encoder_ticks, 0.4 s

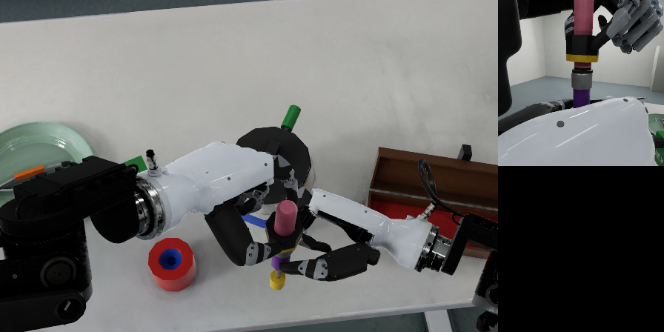R joints 34 -33 28 97 -60 2 10, 313 14 230, -37 92 8, 93 37 2, 16, tips -26 120 184, -32 163 205, -38 125 157, -59 130 148, -79 136 140. L joints -95 47 3 -117 43 -3 20, 316 10 305, -35 -62 -71, 87 -48 -1, 34, tips 10 112 196, 11 180 203, 23 127 151, 45 133 145, 66 138 140. Camera 82 64 888, 47 -4 -88, -8 -100 0
2437,1676,2370,3149,1364,2074,2167,16,-26,120,184,-32,163,205,-38,125,157,-59,130,148,-79,136,140,963,2585,2080,717,2532,2019,2278,34,10,112,196,11,180,203,23,127,151,45,133,145,66,138,140

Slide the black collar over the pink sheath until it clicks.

2437,1675,2370,3149,1364,2074,2167,0,-26,119,185,-32,163,205,-38,125,157,-59,130,148,-79,136,140,982,2574,2091,719,2553,2035,2270,10,10,112,196,11,181,203,23,127,151,45,133,145,66,138,140
